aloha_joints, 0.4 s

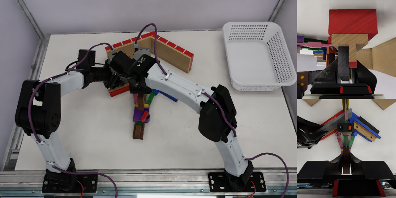R joints 53 121 115 -65 27 52, 320 36 136, 55 -4 -84, -7 -100 1, 22. L joints -10 107 63 -3 46 37, 413 126 66, 35 -79 -50, 91 41 0, 22. Camera -177 -14 929, 50 3 -87, 0 -100 -3
[-0.174, 1.876, 1.102, -0.047, 0.797, 0.652, 0.25, 0.925, 2.117, 2.010, -1.130, 0.478, 0.914, 0.25]

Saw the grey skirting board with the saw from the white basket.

[-0.174, 1.876, 1.102, -0.048, 0.797, 0.654, 0.00, 0.895, 2.173, 2.067, -1.082, 0.529, 0.889, 0.00]
